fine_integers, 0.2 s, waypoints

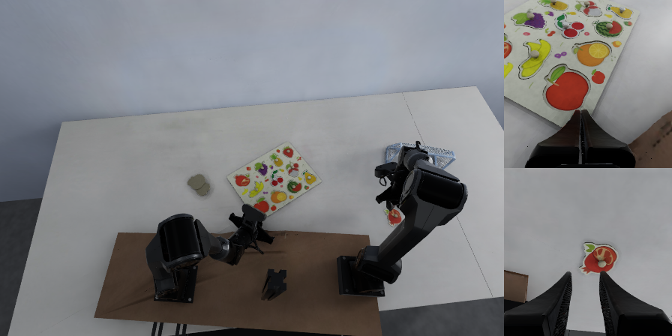R 207 -443 69, -28 -6 -96, 27 -96 -1, 26. L 191 14 16, 61 -41 -68, -55 -83 0, 0. Camera -98 40 976, 46 -1 -89, -3 -100 -1
20707,-44333,6863,30552,4233,-4482,2583,19065,1351,1647,25693,-7685,11228,0

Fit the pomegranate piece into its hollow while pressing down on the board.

20144,-45920,6586,30508,3717,-4795,2628,18429,1925,667,26058,-7809,10686,0
